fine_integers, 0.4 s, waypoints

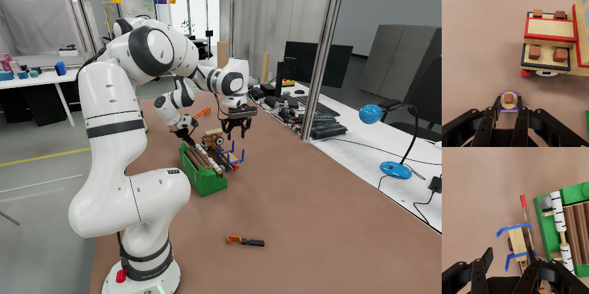R 446 -113 200, 0 -1 -100, -100 8 0, 64. L 295 168 23, 44 13 -89, 26 -96 -1, 31. Camera 53 -936 716, 30 79 -53, 93 -36 0
44599,-11321,19967,21234,-23076,79,6416,29459,16812,2350,-29558,-3941,-7191,3108

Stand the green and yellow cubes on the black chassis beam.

44607,-11391,20003,21209,-23109,31,6365,29532,16256,1981,-29628,-4168,-7131,0
